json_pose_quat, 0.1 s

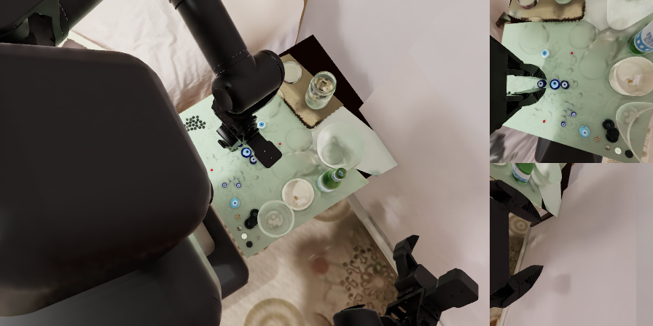R 469 -337 159, 78 22 -59, 27 -96 0, 94. L 250 119 24, 1 0 -100, -98 -19 -1, 21. Camera 137 -102 986, 10 17 -98, 85 -52 0
{"right": {"position": [0.469, -0.337, 0.159], "rotation": [0.063, -0.882, -0.121, -0.450], "gripper": 0.094}, "left": {"position": [0.250, 0.119, 0.024], "rotation": [0.003, -0.771, 0.637, -0.001], "gripper": 0.021}}

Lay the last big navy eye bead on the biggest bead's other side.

{"left": {"position": [0.249, 0.119, 0.018], "rotation": [0.003, -0.771, 0.637, 0.001], "gripper": 0.013}}
